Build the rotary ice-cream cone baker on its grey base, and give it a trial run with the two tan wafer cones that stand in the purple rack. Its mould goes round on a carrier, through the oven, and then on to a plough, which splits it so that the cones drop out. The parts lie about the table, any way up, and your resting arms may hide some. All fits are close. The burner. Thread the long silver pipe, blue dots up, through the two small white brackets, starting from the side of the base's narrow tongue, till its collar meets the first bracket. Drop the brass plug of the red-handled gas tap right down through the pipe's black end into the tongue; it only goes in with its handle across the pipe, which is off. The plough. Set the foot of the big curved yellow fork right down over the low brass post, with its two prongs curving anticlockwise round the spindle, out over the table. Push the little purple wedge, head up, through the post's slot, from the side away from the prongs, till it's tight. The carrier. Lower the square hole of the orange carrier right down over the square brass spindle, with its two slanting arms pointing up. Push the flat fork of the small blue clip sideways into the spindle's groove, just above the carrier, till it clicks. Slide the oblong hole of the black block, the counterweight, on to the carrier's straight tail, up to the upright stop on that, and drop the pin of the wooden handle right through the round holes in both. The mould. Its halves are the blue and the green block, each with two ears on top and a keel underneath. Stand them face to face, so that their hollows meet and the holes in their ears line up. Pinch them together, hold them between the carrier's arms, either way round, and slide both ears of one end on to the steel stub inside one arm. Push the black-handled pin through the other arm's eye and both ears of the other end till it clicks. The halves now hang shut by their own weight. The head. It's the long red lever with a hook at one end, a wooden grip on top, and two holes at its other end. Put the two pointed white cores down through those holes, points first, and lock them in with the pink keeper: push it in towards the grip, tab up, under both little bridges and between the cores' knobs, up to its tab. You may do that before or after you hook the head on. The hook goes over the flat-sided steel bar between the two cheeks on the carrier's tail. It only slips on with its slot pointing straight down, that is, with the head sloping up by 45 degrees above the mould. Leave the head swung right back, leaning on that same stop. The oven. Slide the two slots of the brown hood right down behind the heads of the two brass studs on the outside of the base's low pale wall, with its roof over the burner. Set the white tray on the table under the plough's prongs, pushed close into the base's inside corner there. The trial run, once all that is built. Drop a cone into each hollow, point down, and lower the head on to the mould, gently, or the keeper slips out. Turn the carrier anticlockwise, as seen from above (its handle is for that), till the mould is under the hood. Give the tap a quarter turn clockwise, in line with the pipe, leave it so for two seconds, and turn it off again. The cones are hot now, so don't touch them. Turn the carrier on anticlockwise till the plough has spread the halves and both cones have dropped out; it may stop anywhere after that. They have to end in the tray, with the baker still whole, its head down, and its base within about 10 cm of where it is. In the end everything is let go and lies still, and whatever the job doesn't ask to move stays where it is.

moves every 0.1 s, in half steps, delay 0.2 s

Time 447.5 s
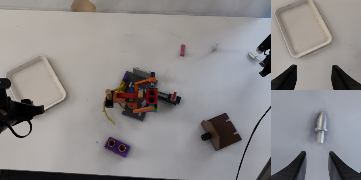C564 R619706381492590542571476566028 L416658316491583555599502512047

R498490504 L498490500508502504500
R498490504 L496488502508502504500
R498492504 L496488502508500504500
R498492504 L496488502508500504500
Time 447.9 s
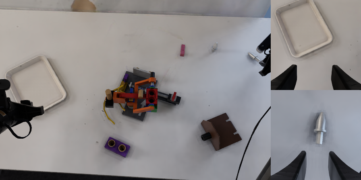C564 R619705381492590542572476565028 L416658315491583555599503512047

R498492504 L496488502508500504500
R498492504 L496488502508502504500
R498492504 L496488502508502504500
R498494502 L496488502508502504500
R498494502 L496488502508502504500
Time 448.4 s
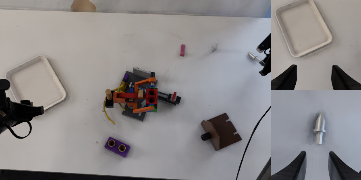C564 R619705381492590543572475565028 L416658315491583555599502512047

R500496500 L496488502508502504500
R500496500 L496488502508502504500
R500496500 L496488502508502504500
R500496500 L496488502508502504500
R500496500 L496488502508502504500
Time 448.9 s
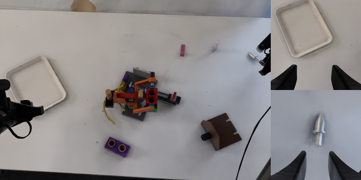C564 R619705381492590543572475565028 L416658315491583555599502512047

L498488502508502504500
L498488502508500504500
L496488502508500504500
L496488502508500504500
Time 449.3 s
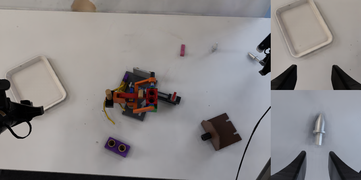C564 R619705381492590543572475565028 L416658315491583555599502512047

L496488502508502504500
L496488502508502504500
R498506504504504496500 L494488502508502504500
R496514508508508492500 L494488502508502504500
R493524512509510487500 L496488502508502504500
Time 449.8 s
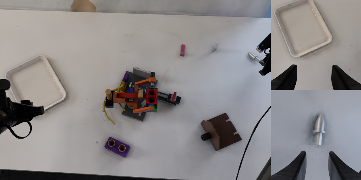C564 R619705382493590544572474565028 L416658315492583555599502512047

R493530514509512485500 L498488502508502504500
R497534516507512488500 L498488502508502504500
R501536516506510492500 L496488502508502504500
R505532514504506494500 L496488502508502504500
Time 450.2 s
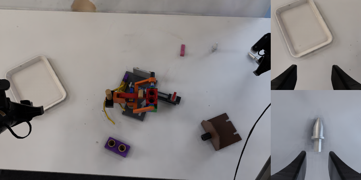C564 R617709384501587549573466559028 L416658315492583555599502512047

R505538510 L496488502508502504500
R504540504 L496488502508502504500
R504536502 L496488502508502504500
R504524500496500500472 L496488502508500504500
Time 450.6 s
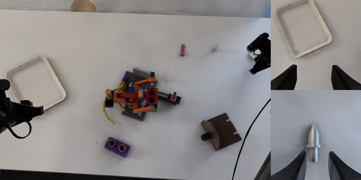C564 R617711387504586551574463556028 L416658315492583555599502512047

R504516500496500500472 L498488502508500504500
R504514498496500500486 L496488502508500504500
R504516496 L496488502508502504500
R502520492 L496490502508502504500
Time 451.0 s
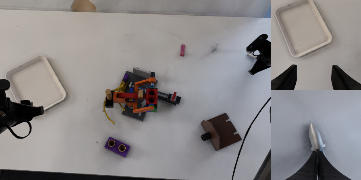C564 R618712388504585552574462556000 L416658315492583555599502512047

R500520492 L494490502508502506500
R499498490 L496488502508502506500
R499474490 L494488502508502504500
R499464490 L494488502508502504500
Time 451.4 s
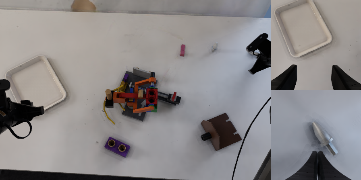C564 R618712388504585552574463556000 L416659315492583555599502512047

R502458494 L494488502506502506500
R502472496 L496488502506502504500
R502490494 L496488502508500504500
R502502494 L496488502508500504500
